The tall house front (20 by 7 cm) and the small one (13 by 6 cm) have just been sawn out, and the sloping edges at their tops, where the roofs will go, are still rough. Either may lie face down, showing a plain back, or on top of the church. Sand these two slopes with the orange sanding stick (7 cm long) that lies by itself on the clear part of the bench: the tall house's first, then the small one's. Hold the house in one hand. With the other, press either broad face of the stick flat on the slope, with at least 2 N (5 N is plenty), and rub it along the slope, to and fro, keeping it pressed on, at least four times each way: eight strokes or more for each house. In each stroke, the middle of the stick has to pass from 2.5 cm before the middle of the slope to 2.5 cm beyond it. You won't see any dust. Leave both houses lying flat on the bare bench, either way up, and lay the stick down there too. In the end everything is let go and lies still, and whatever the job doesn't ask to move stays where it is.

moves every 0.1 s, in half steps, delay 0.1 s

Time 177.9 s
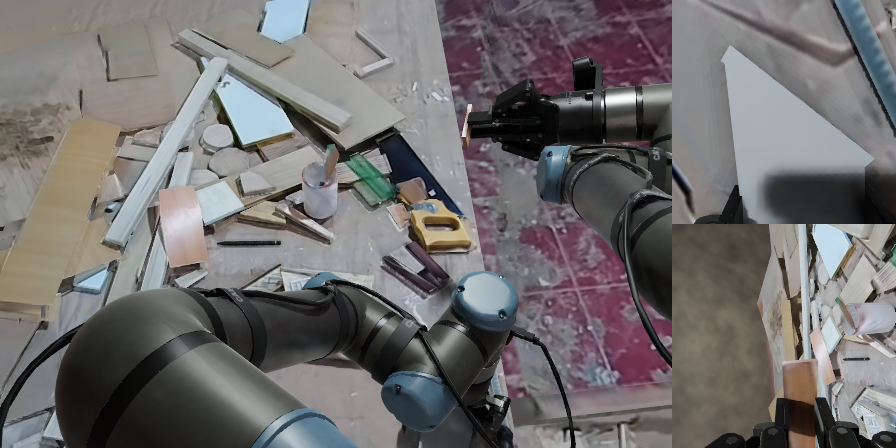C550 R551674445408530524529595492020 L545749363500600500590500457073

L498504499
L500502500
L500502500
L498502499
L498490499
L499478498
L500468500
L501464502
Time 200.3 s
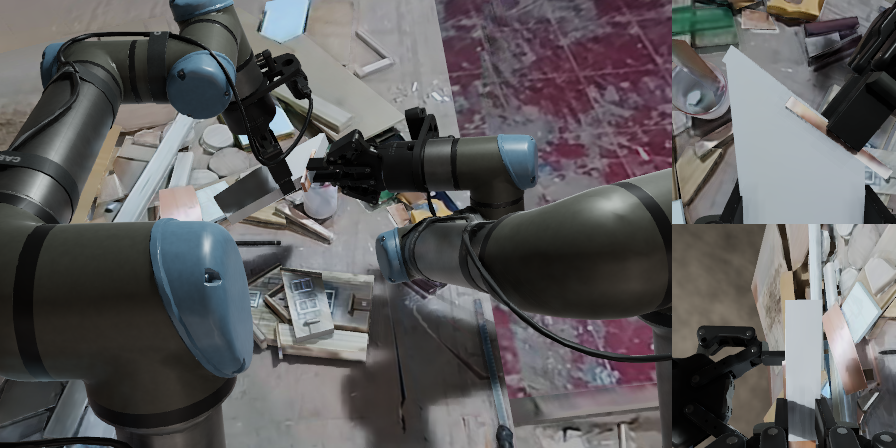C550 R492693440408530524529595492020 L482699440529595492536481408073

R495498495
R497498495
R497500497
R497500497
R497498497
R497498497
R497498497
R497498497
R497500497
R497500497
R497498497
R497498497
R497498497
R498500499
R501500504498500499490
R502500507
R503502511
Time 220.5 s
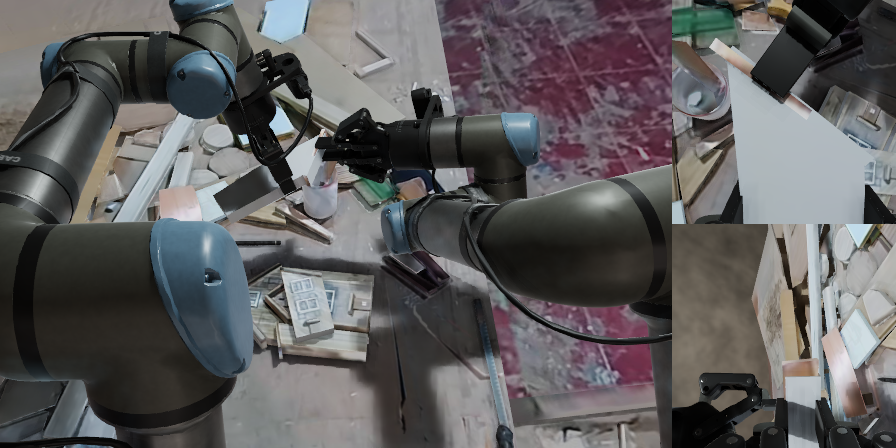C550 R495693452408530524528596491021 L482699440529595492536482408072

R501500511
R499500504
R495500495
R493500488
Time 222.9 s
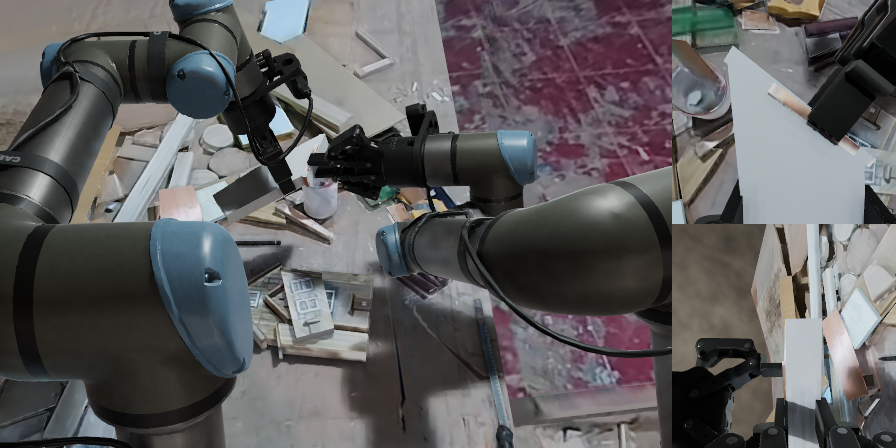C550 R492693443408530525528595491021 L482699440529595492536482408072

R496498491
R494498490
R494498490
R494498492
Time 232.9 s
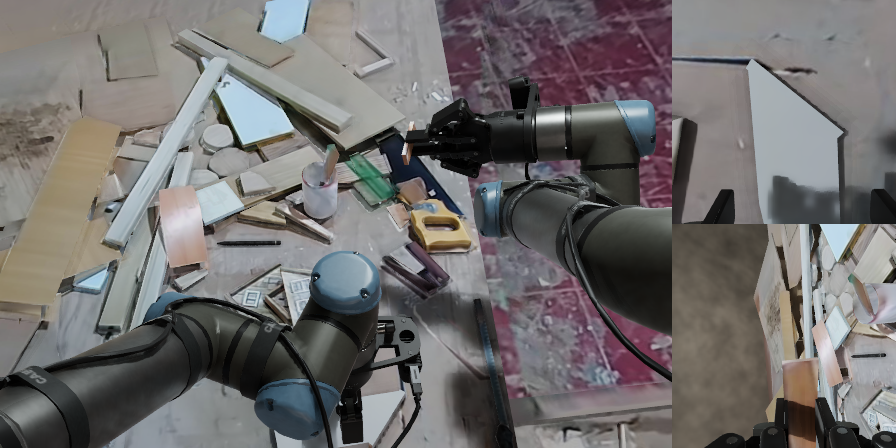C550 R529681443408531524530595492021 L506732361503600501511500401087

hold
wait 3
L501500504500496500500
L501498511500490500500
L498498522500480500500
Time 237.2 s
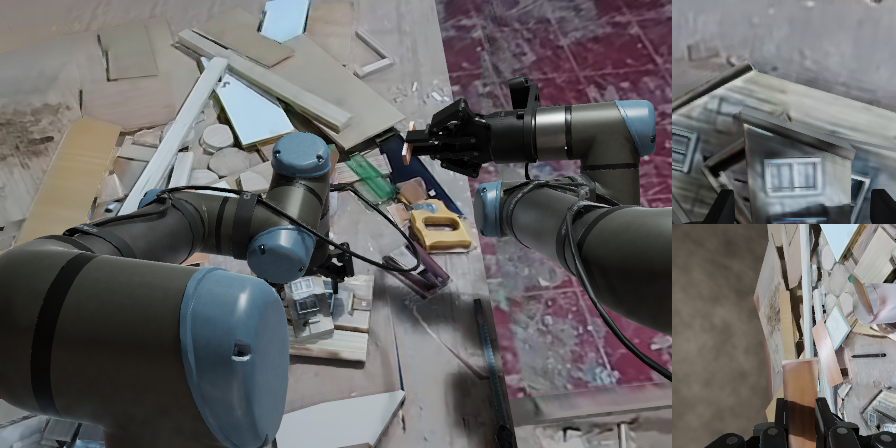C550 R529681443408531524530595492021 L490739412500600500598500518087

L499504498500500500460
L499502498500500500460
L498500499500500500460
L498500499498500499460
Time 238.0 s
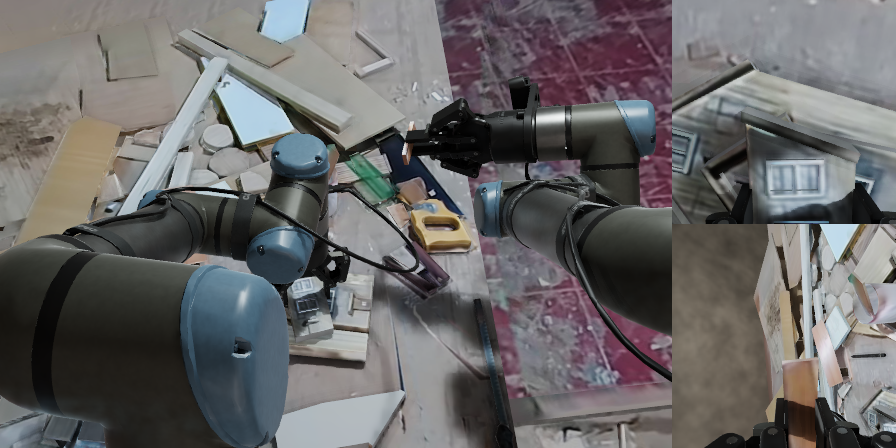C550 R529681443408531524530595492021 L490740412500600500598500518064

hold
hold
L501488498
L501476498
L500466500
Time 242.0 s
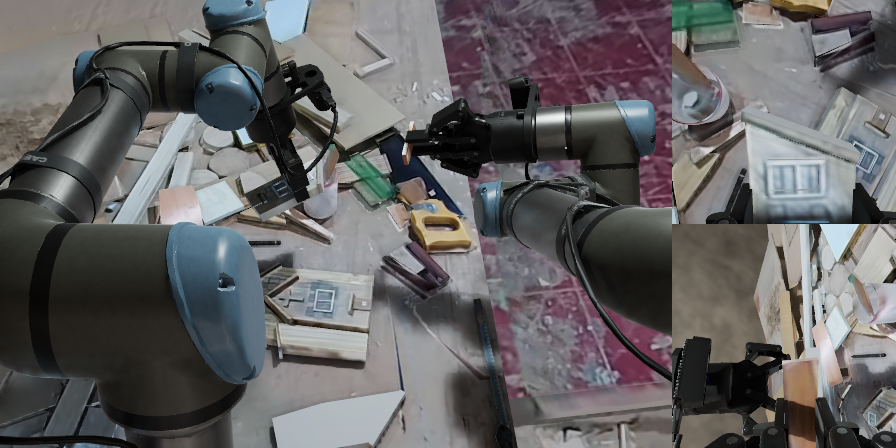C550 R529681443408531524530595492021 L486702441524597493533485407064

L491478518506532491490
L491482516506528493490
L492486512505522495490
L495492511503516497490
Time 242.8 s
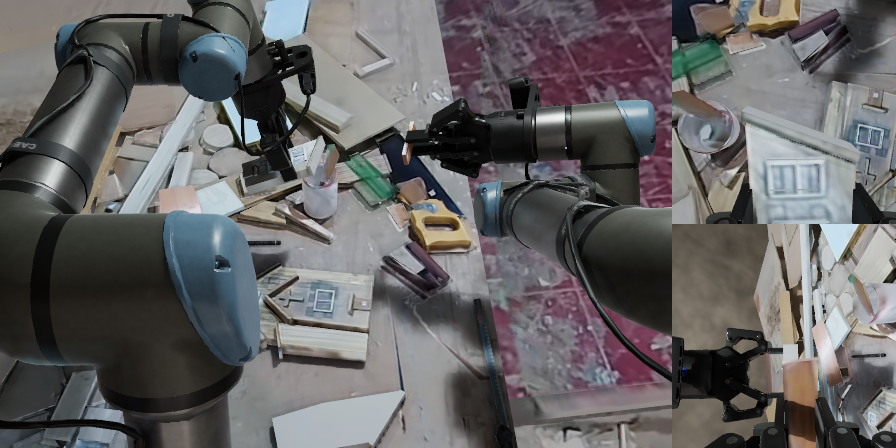C550 R529681443408531524530595492021 L485697445527596492509489401064

L498506499
L498504499
hold
hold
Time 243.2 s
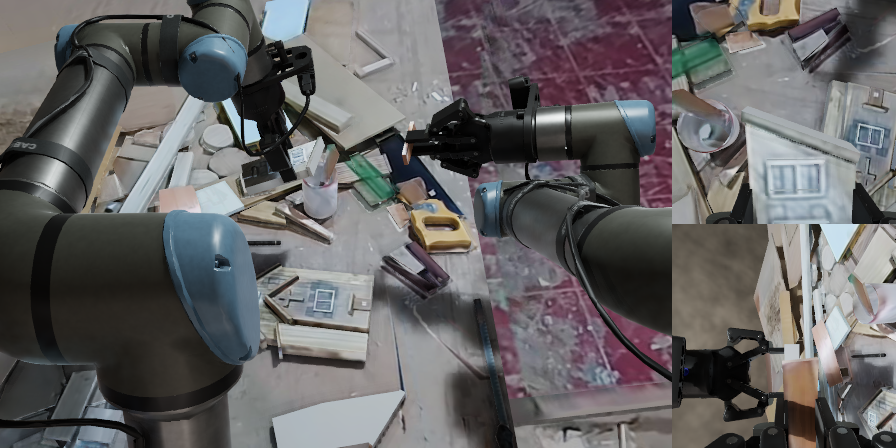C550 R529681443408531524530595492021 L484698445527596492510489401064

hold
R485506500
R448520500
R397538497
R361550491
R353548485
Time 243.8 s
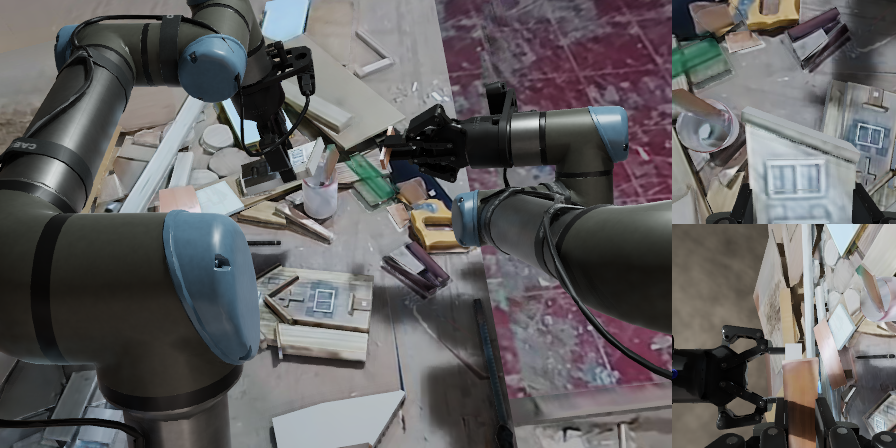C550 R514686442408531524530595492021 L484698445527596492510489401064

R370540481501500502490
R409526484
R457516490
R488506497
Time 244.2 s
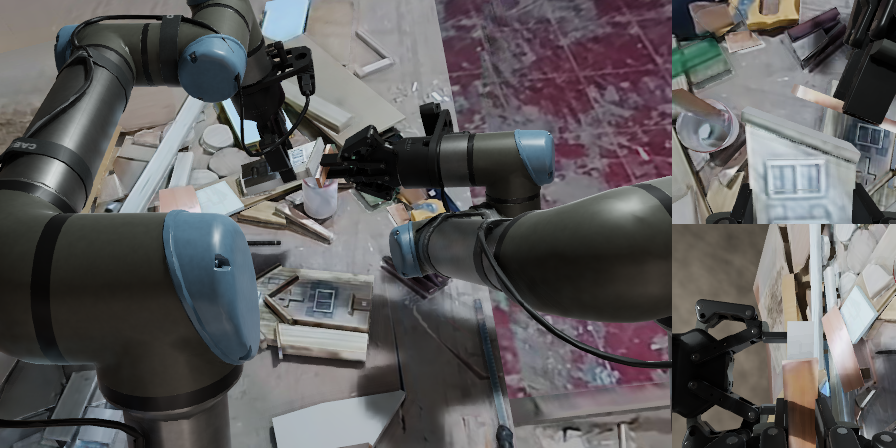C550 R496690440408530524529596493021 L484698445527596492510489401064

R500504500
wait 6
R490506499
R478510498502502501490
R475510500
R481506501
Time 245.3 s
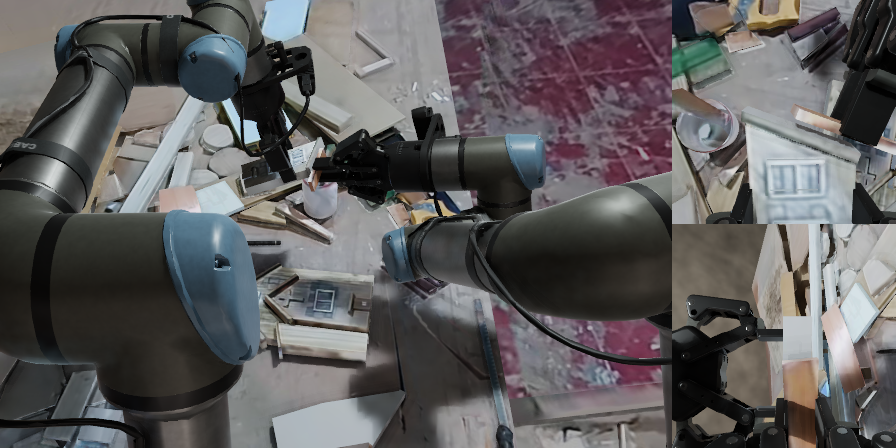C550 R493692439408529525529596493021 L484698445527596492510489401063

R491504502
R491500502
R493500502
R493500502
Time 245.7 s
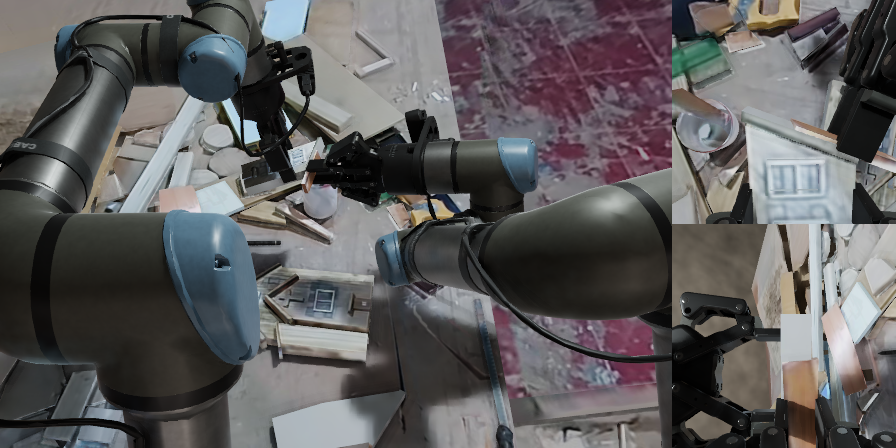C550 R492693440408530525529596493021 L484698445527596492510489401063

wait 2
R499500504
R502500509
R503500511
R503500511
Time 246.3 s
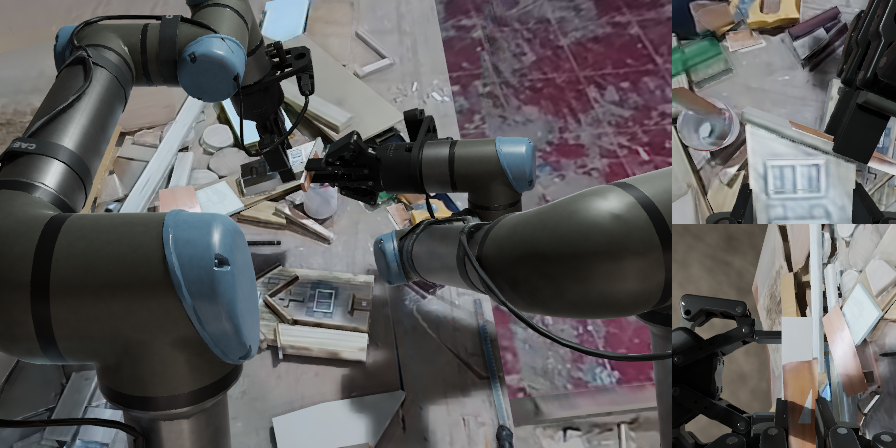C550 R492693441408529525529596493021 L484698445527596492510489401063

R502500509
R501500511
R503500511
R503500511
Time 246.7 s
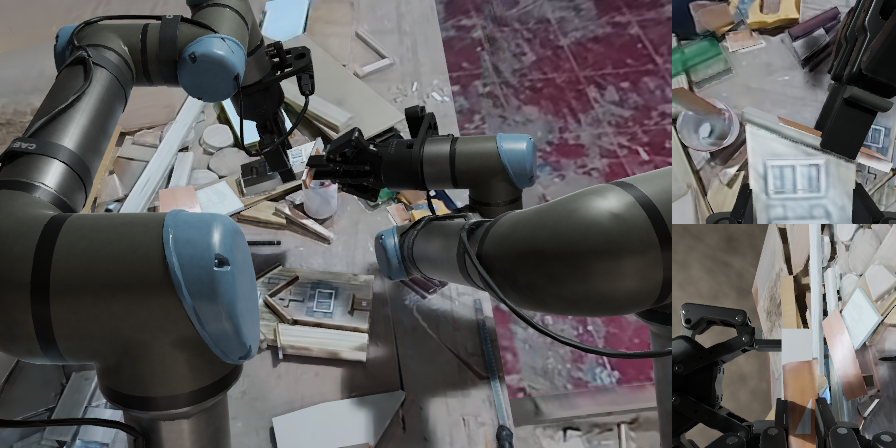C550 R492693443408529525529596493021 L484698445527596492510489401063

R503500511
R501500511
R501500511
R502500509
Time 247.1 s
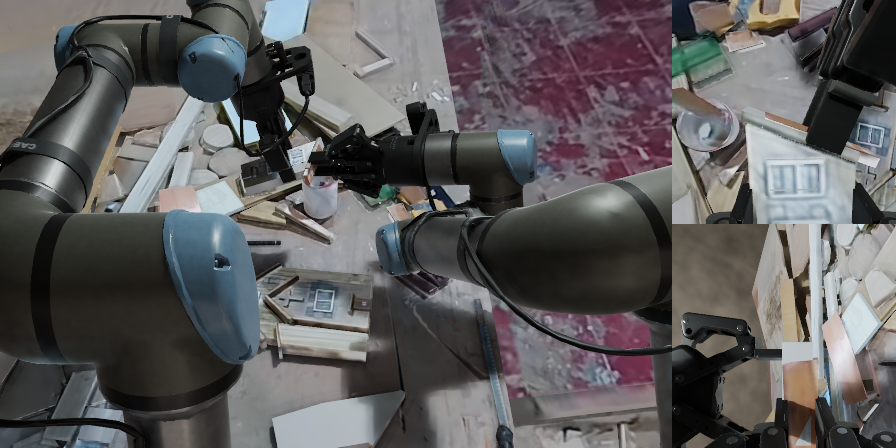C550 R493693444408529525529596493021 L484698445527596492510489401063

R503500511
R503500511
R501500511
R501500511
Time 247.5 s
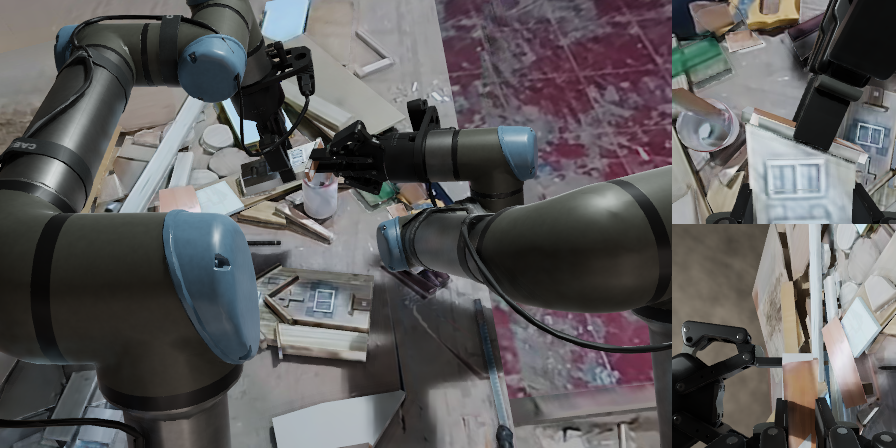C550 R493693446408529525529596493021 L484698445527596492510489401063

R501500511
R503500511
R501500511
R501500511
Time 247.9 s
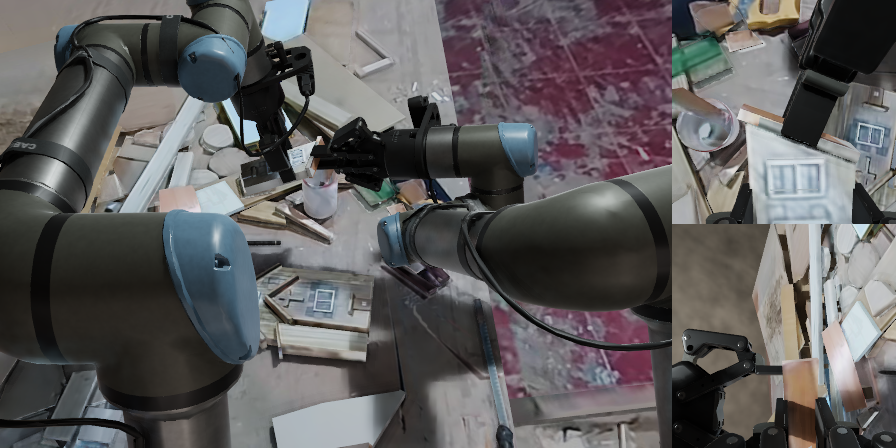C550 R494693448408529525529596493021 L484698445527596492510489401063

R501498511
R503500511
R504500509
R502500509
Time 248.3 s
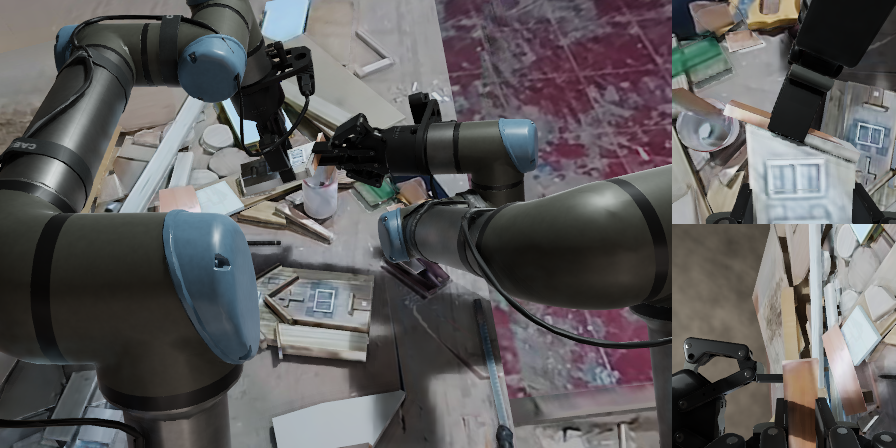C550 R494693450408529525529596493021 L484698445527596492510489401063

R502500509
R502500509
R502500507
R500500506
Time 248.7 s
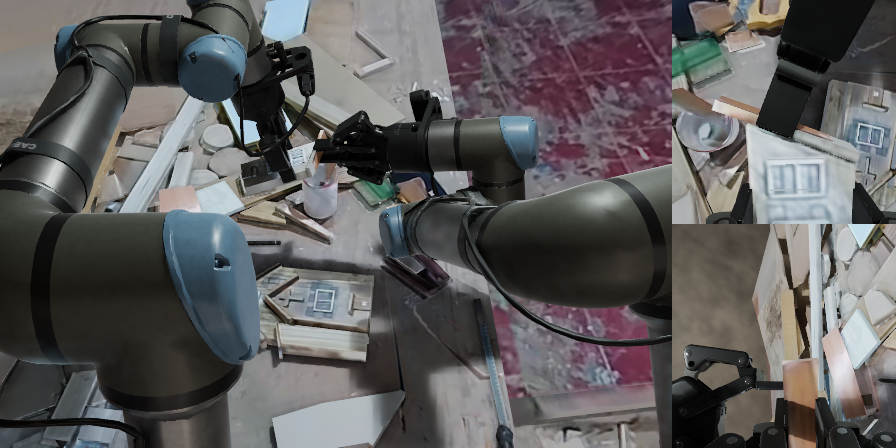C550 R495693451408529525529596493021 L484698445527596492510489401063

R500500506
R500500506
R500500506
R500500506
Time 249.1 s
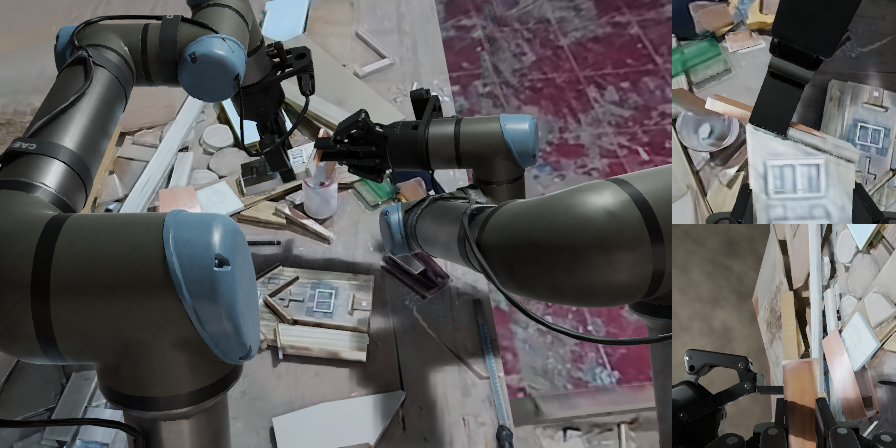C550 R495693452408529525529596493021 L484698445527596492510489401063

R500500506
R500500506
R500500506
R500500506
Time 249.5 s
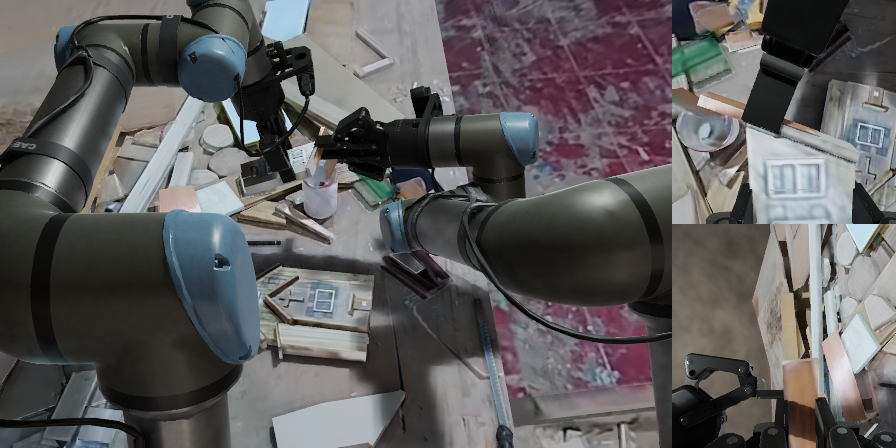C550 R495693453408529525529596493021 L484698445527596492510489401063

R501500504
R501500504
hold
hold
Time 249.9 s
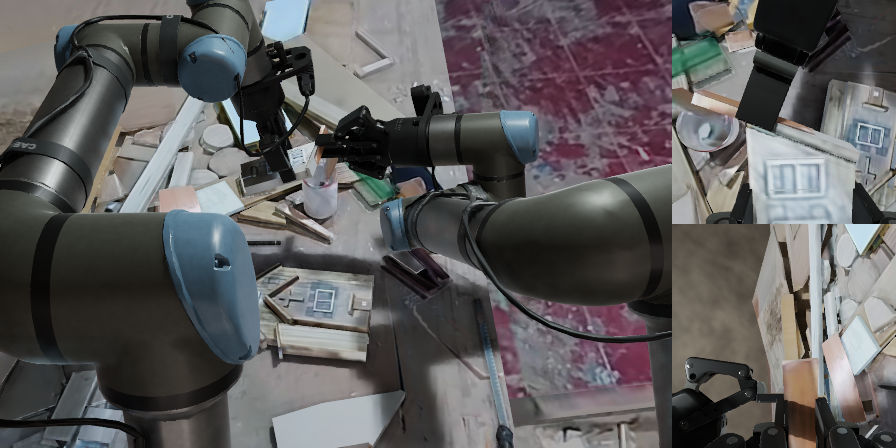C550 R495693454408529525529596493021 L484698445527596492510489401063

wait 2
R499500496
R496500493501502498490
R495500488
R492496485
R492496483
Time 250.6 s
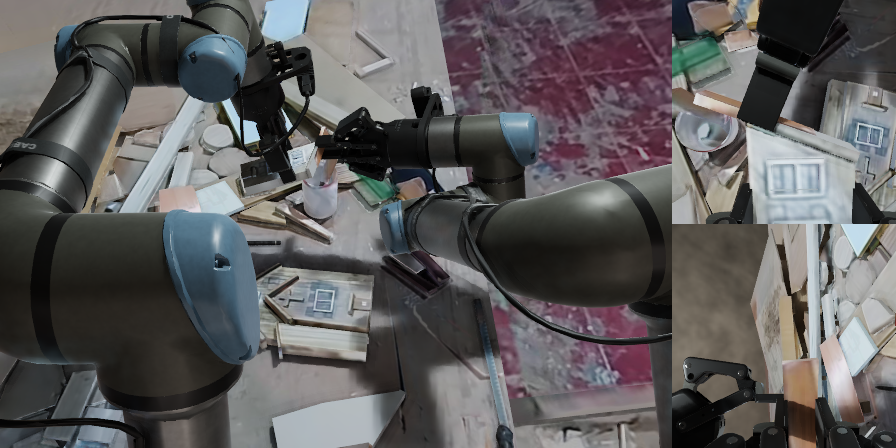C550 R495693453408530526529595493021 L484698445527596491510488401063

R492496483
R492498483
R492498483
R492498483
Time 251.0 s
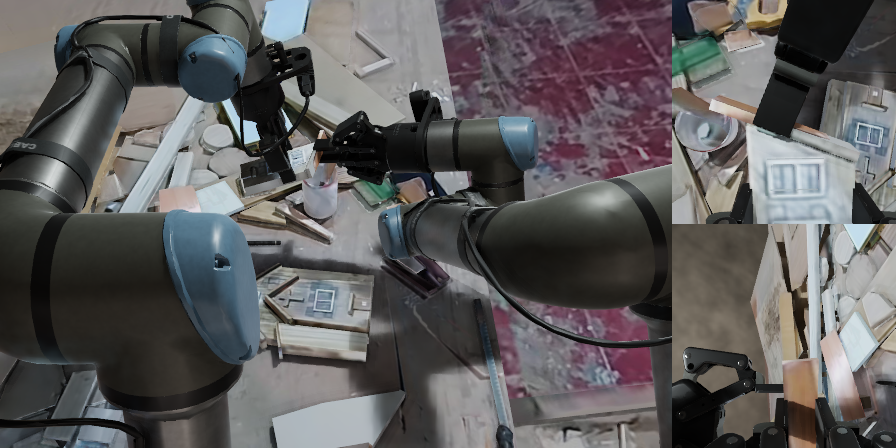C550 R494693451408530527529595493021 L484698445527596491510488401063

R492498483
R492496483
R492496483
R493496481
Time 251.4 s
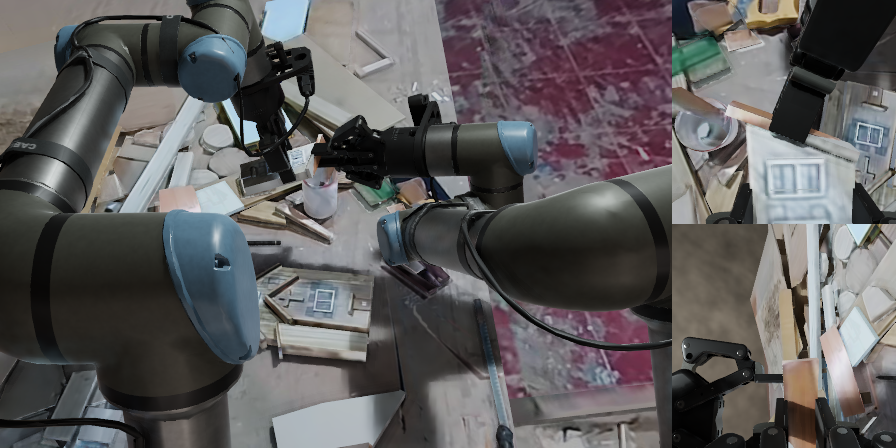C550 R494693448408530526529595493021 L484698445527596491510488401063

R493498481
R492498483
R494498484
R492498483
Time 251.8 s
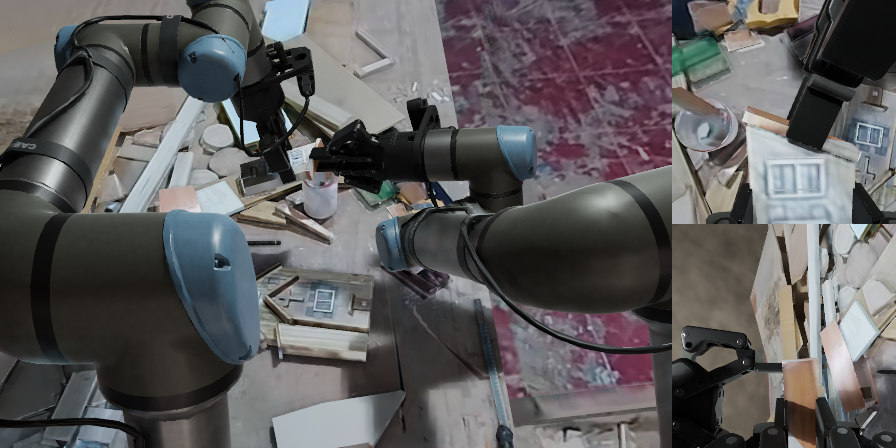C550 R493693446408530527529595493021 L484698445527596491510488401063

R492498483
R492496485
R492496485
R493498486
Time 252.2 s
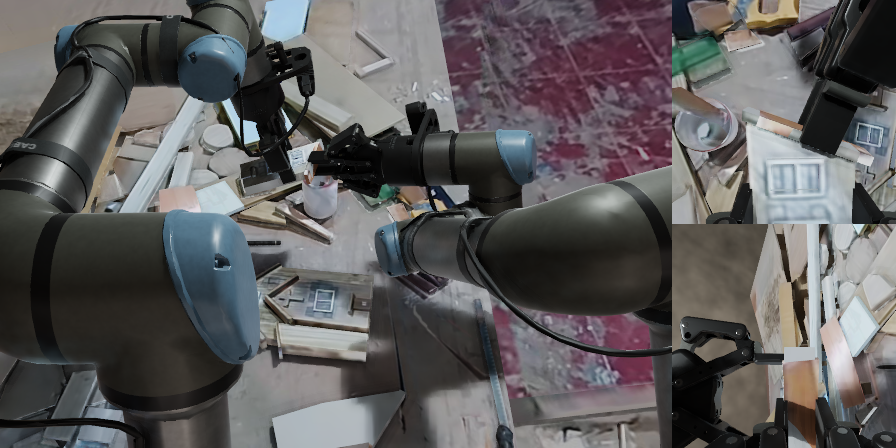C550 R492693444408530527529595493021 L484698445527596491510488401063

R493498488
R493498488
R493498488
R493498488
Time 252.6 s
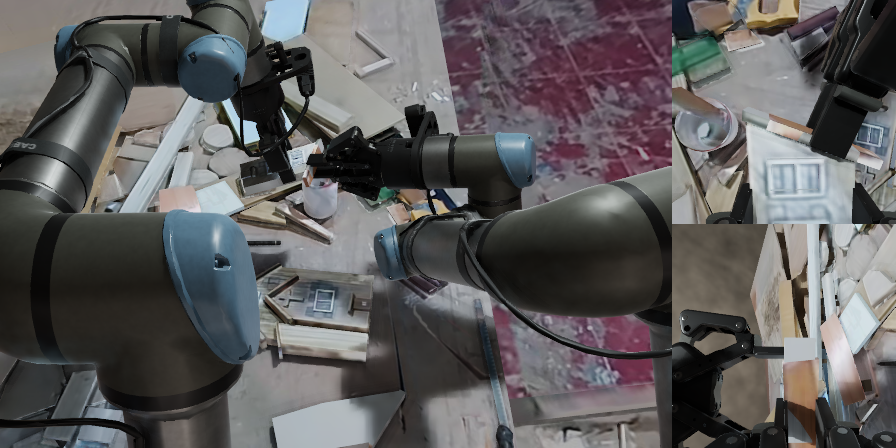C550 R492693443408530527529595493021 L484698445527596491510488401063

R494498490
R494496490
R494496490
R495496488
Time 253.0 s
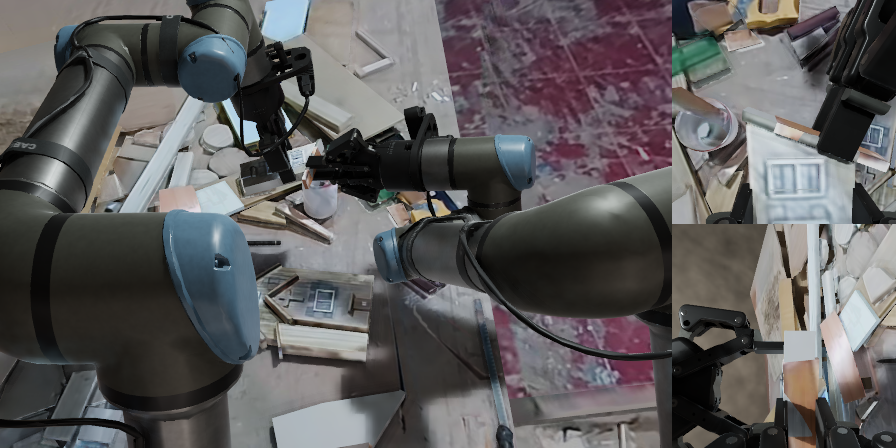C550 R492693442408530527530595493021 L484698445527596491510488401063

R494498490
R494498490
R494498490
R494498490
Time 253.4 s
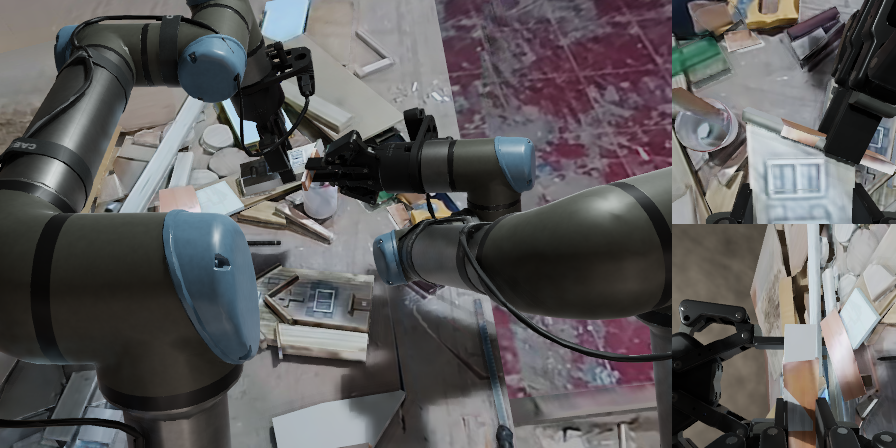C550 R492693441408530527529595493021 L484698445527596491510488401063

R494498490
R494498492
R494498492
R495498495
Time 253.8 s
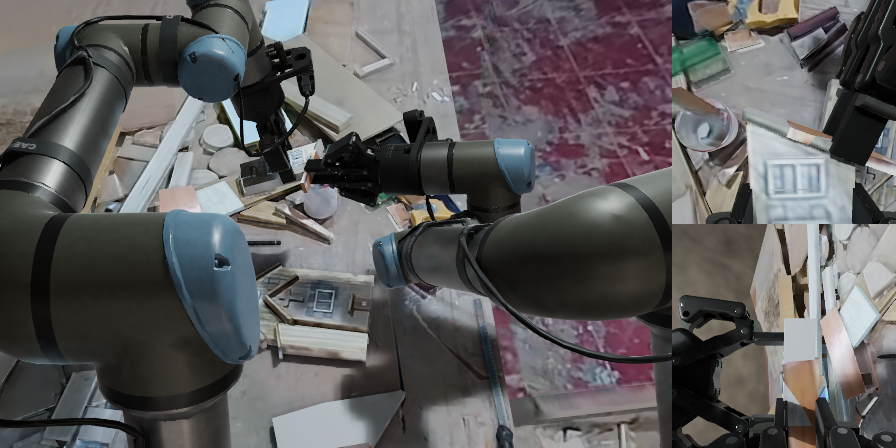C550 R491693440408530527529595493021 L484698445527596491510488401064

R495498495
R495496495
R495496495
R495498495
R495498495
R495498495
R495498497
R497498497
R497498497
R497498497
R495498497
R498498499499498504490
R501498502
R502498507
R502500509
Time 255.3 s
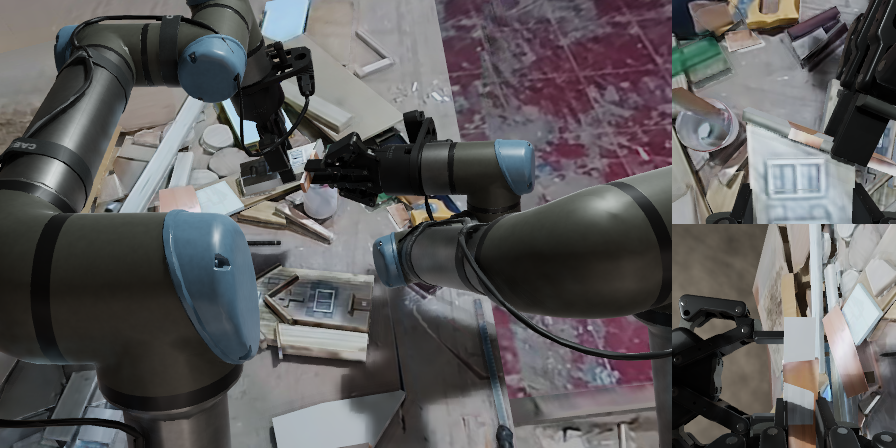C550 R491693440408529526528596493021 L484698445527596491510488401064

R501500511
R502500509
R503500511
R503500511
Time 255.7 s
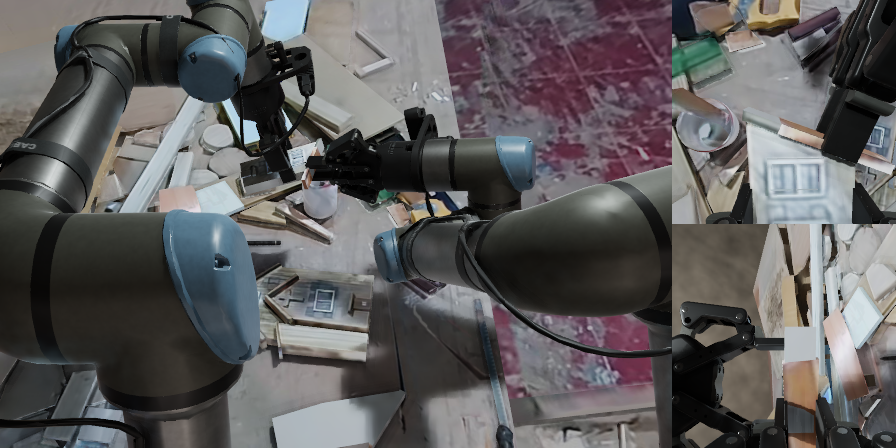C550 R492693442408529526528596493021 L484698445527596492510489401064

R503500511
R502500509
R501500511
R501500511
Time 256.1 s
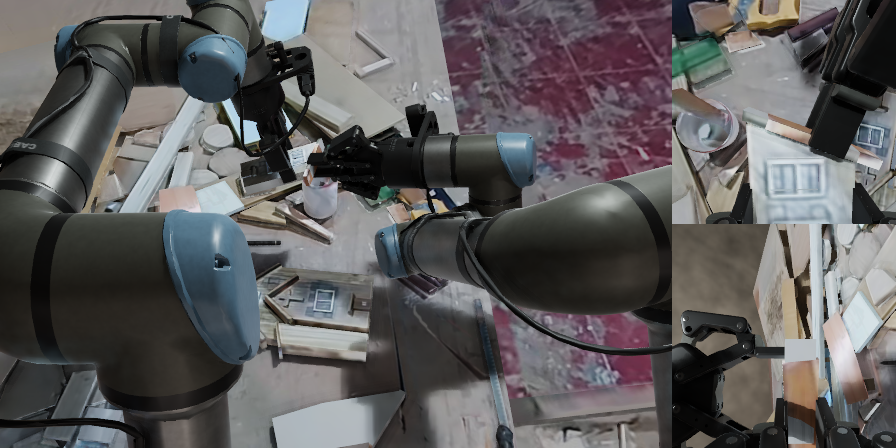C550 R492693444408529526528596493021 L484698445527596492510489401064

R503500511
R504500509
R503500511
R501500511
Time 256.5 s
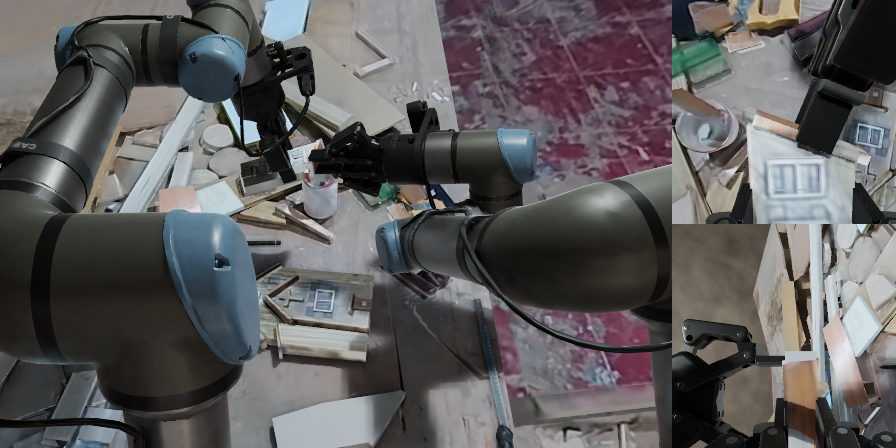C550 R493693446408529526528596493021 L484698445527596491510488401064

R501500511
R501500511
R503502511
R503502511
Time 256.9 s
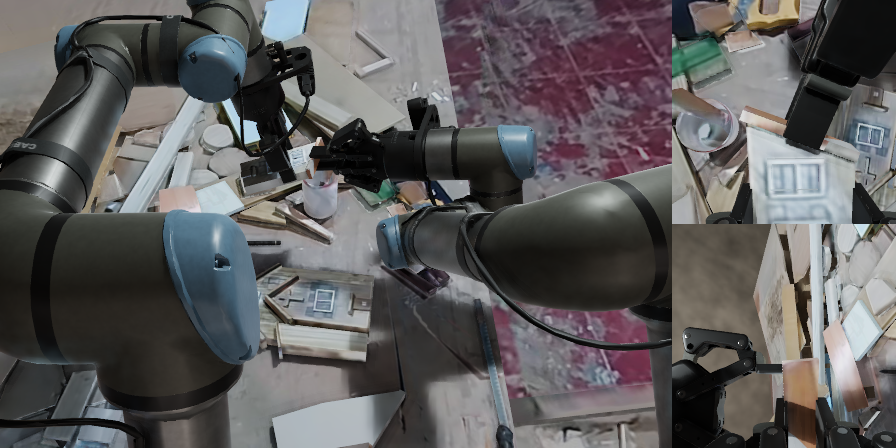C550 R493693448408529526528596493021 L484698445527596491510488401064

R504500509
R501500511
R501500511
R501500511
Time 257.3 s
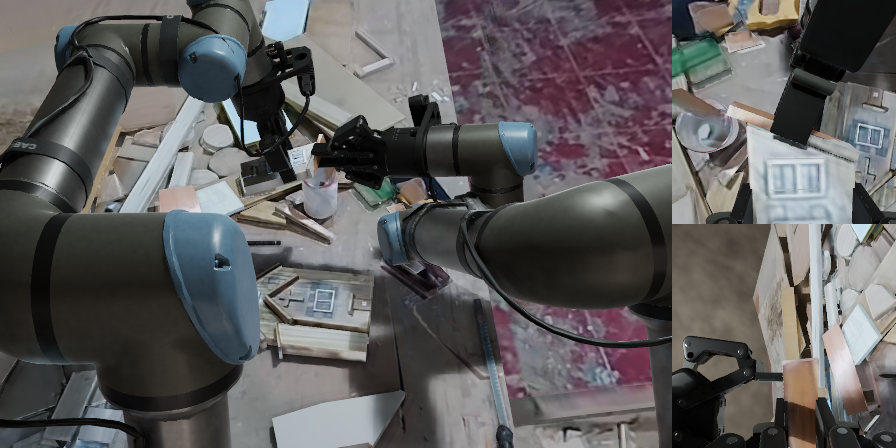C550 R494693449408529526528596493021 L484698445527596491510488401064

R504500509
R503500511
R503500511
R501500511
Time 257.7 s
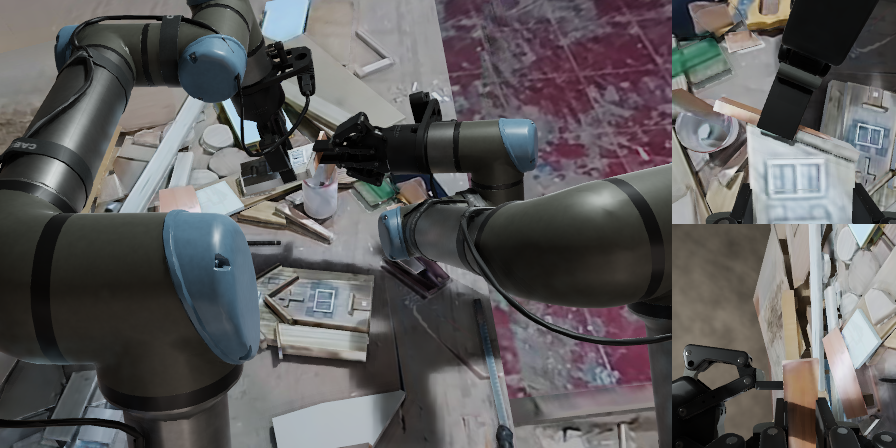C550 R494693451408529526528596493021 L484698445527596491510488401064

R502500509
R501500511
R503500511
R503500511
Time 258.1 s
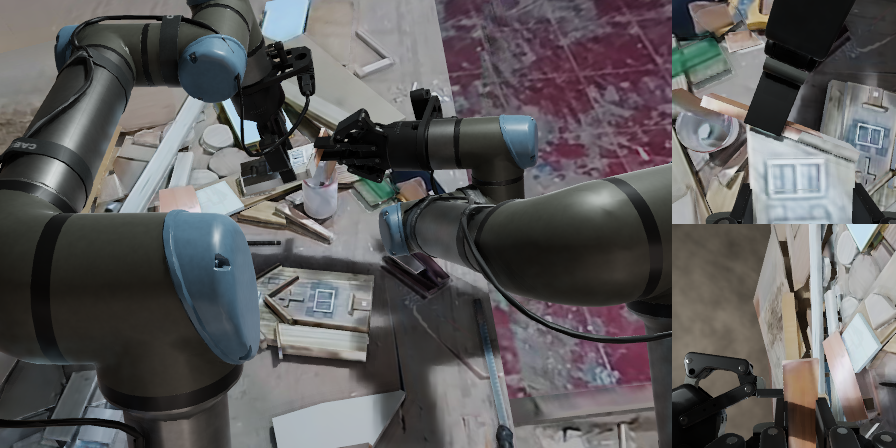C550 R495693453408529526528596493021 L484698445527596491510488401064

R499500502
R496500493
R493500486
R493498481
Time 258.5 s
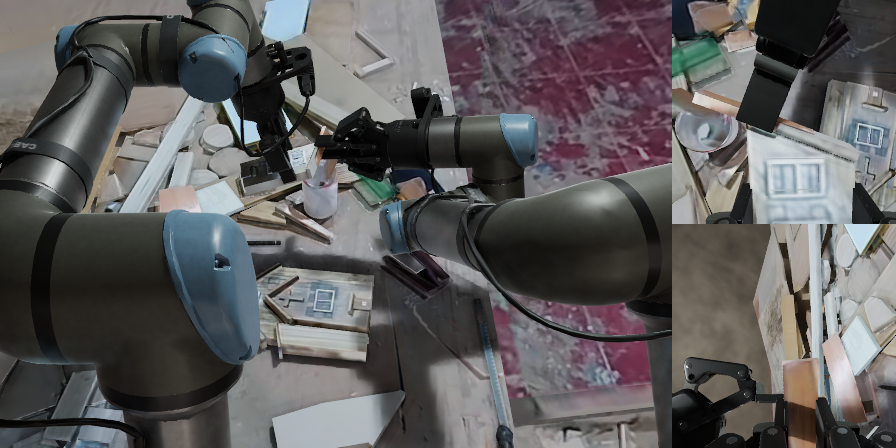C550 R495694453408529526528596493021 L484698445527596491510488401064

R493496481
R493496481
R492496483
R493496481
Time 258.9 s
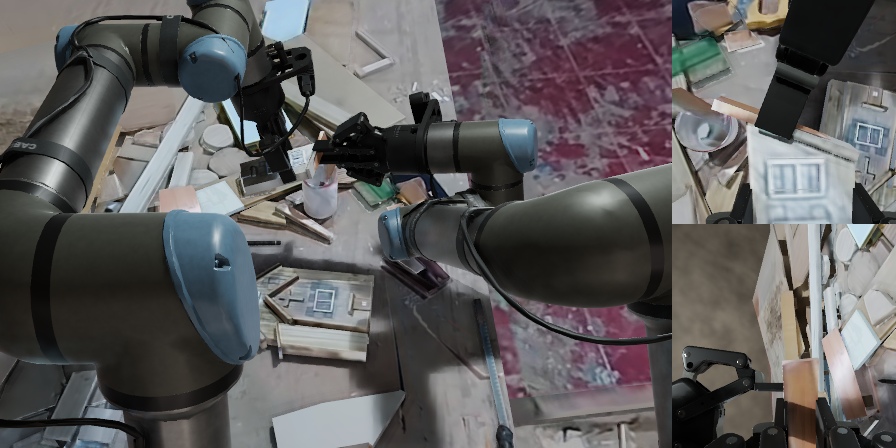C550 R494693450408529526528596493021 L484698445527596491510488401064

R493496481
R493496481
R492498483
R493498481
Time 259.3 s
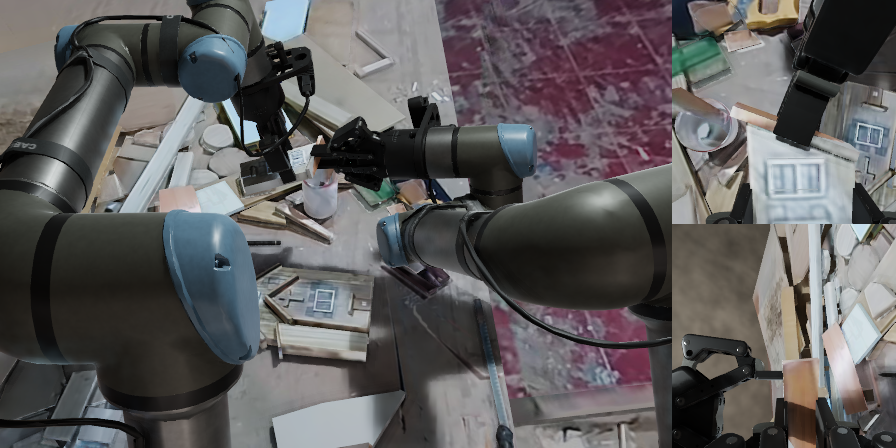C550 R493693448408529526528596493021 L484698445527596491510488401064

R493498481
R493496481
R495496488
R493496488
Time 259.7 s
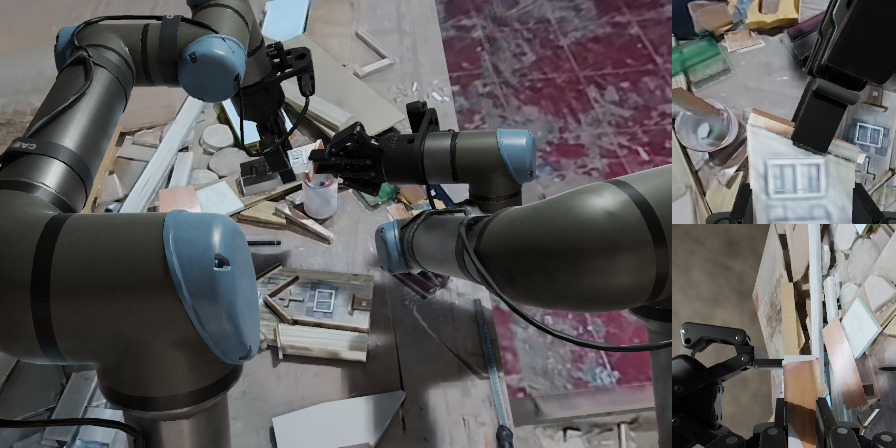C550 R493693445408529526528596493021 L484698445527596491510488401064

R495498486
R494498484
R493498486
R493496488
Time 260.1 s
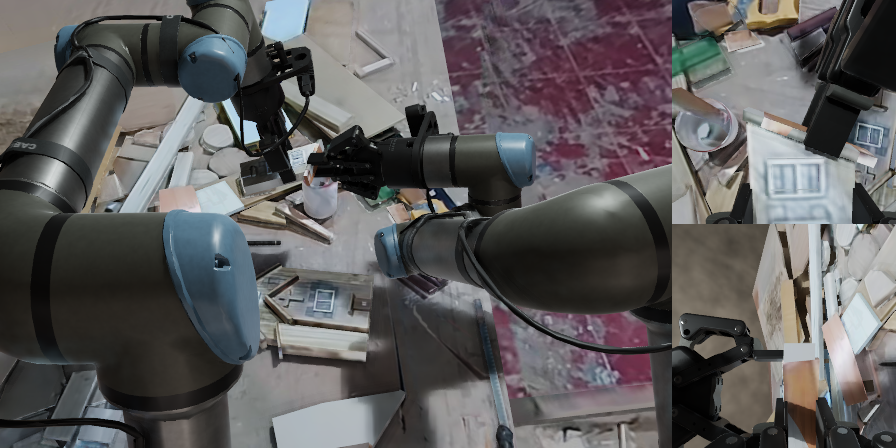C550 R492694444408529526528596493021 L484698445527596491510488401064

R495496488
R495496488
R495496488
R494496490
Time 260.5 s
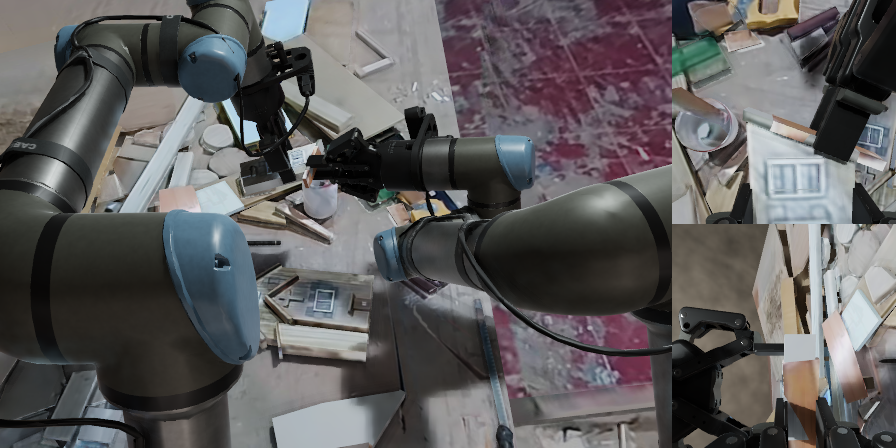C550 R492693442408529526528596493021 L484698445527596491510488401064

R494498490
R496498491
R494498490
R496496491
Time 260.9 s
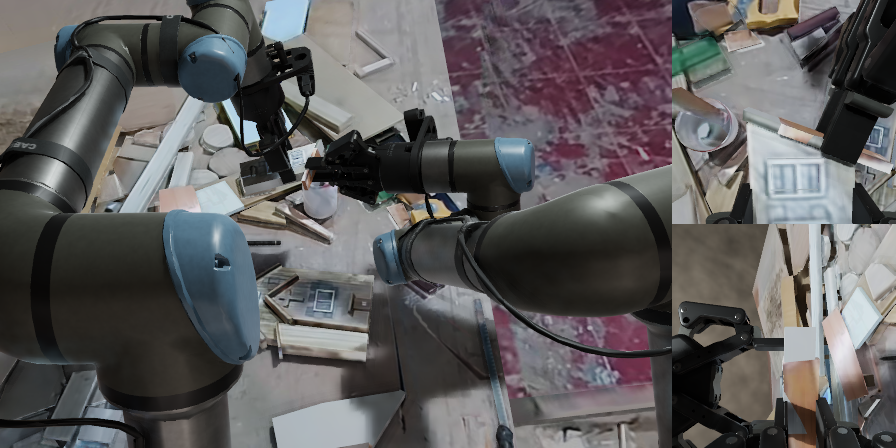C550 R492694441408529526528596493021 L484698445527596491510488401064

R494496490
R494496490
R494498490
R494498490
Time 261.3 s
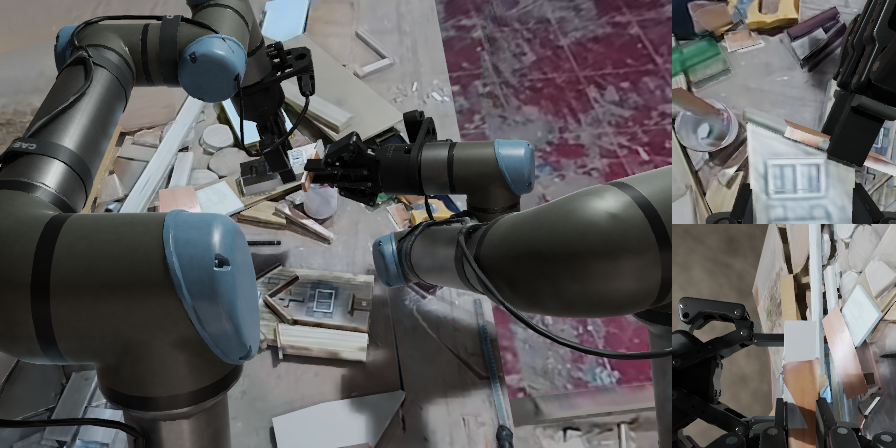C550 R491693440408529526528596493021 L484698445527596491510488401064

R494498490
R496496493
R496496493
R495496495
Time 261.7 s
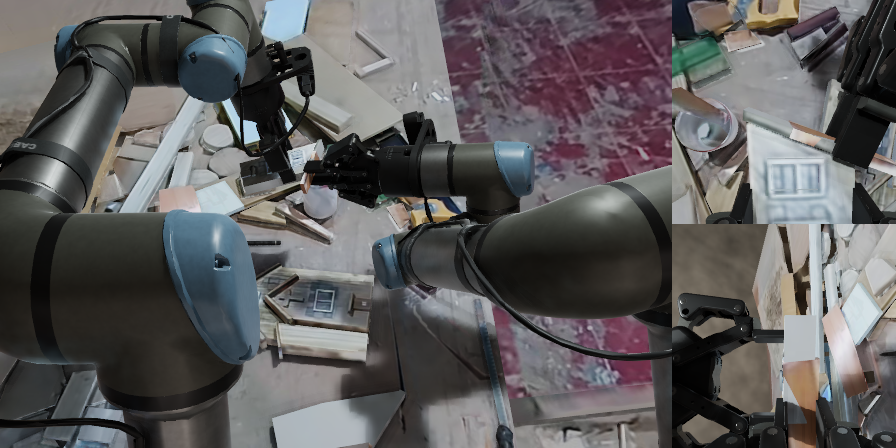C550 R491693440408529526528596493021 L484698445527596491510488401064

R497498495
R497498497
R497498497
R497498497
R497498497
R497498497
R497498497
R497498497
R497498497
R497498497
R497498497
R500498500501500502490
R501498504
R502498507
R504500509
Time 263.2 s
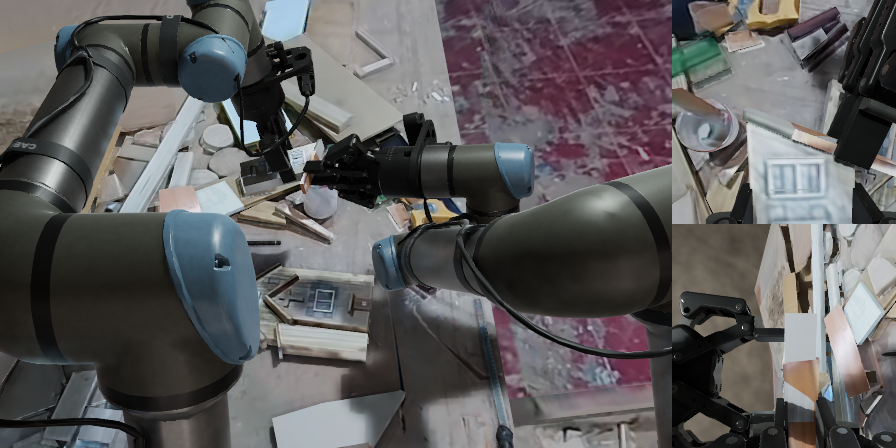C550 R491693440408528526527596493021 L484698445527596492510489401063

R504500509
R503500511
R503500511
R503500511
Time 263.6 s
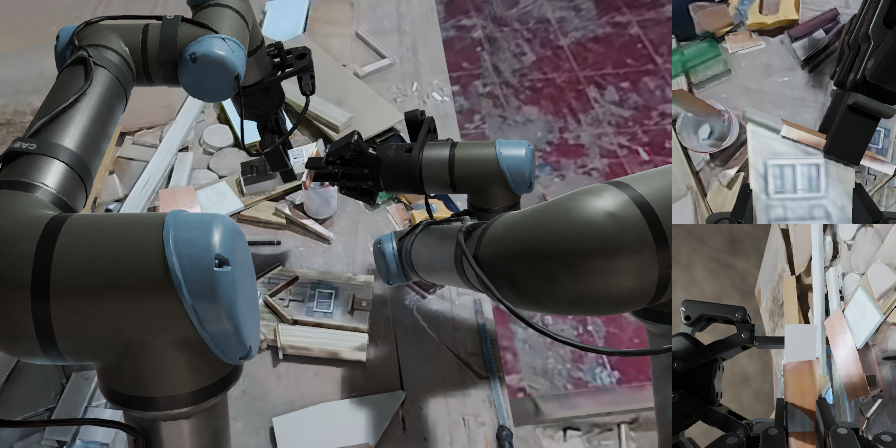C550 R492693442408528526527596493021 L484698445527596492509489401063

R503500511
R501500511
R501500511
R503500511
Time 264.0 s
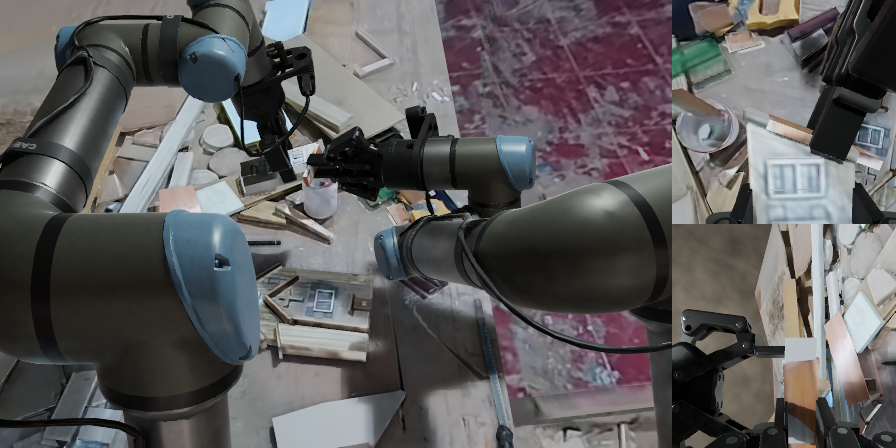C550 R492693444408528526527596493021 L484698445527596492509489401063

R503500511
R504500509
R504500509
R503500511
